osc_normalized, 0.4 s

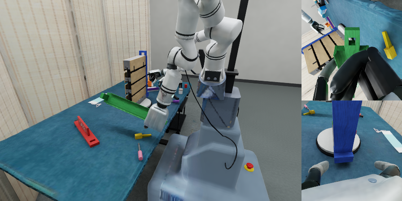R 479 -235 117, 24 85 -46, 97 -20 14, 90, tips -5 72 143, -12 149 152, -15 87 76, -34 79 72, -51 80 66. L 232 319 129, 55 -74 -38, 19 56 -81, 59, tips 4 83 134, 20 135 152, 21 87 84, 37 78 73, 54 80 67. Camera 1 906 486, 34 -85 -40, -93 -37 -1

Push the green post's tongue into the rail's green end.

[0.000, 0.000, 0.000, 0.000, 0.000, 0.000, -0.77, 0.000, 0.000, 0.000, 0.000, 0.000, 0.000, 0.000, 0.000, 0.000, 0.000, 0.000, 0.000, 0.000, 0.000, 0.000, -0.161, -0.313, 0.006, -0.267, -0.071, -0.103, 0.75, 0.000, 0.000, 0.000, 0.000, 0.000, 0.000, 0.000, 0.000, 0.000, 0.000, 0.000, 0.000, 0.000, 0.000, 0.000]
